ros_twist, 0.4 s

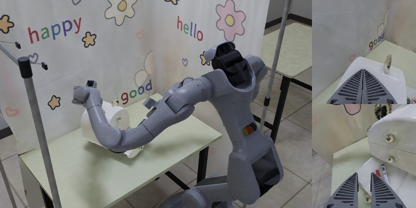R 398 169 132, 13 80 -58, 89 -36 -30, 37. L 620 242 251, 52 -55 -66, -73 -69 0, 0. Camera -794 1015 1332, 63 -53 -56, -64 -77 0

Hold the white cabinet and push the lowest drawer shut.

right_twist: {linear: {x: -0.095, y: -0.052, z: -0.067}, angular: {x: -0.03, y: -0.18, z: -0.50}}
right_gripper: {position: 0.038}
left_twist: {linear: {x: 0.000, y: 0.000, z: 0.000}, angular: {x: 0.00, y: 0.00, z: 0.00}}
left_gripper: {position: 0.000}
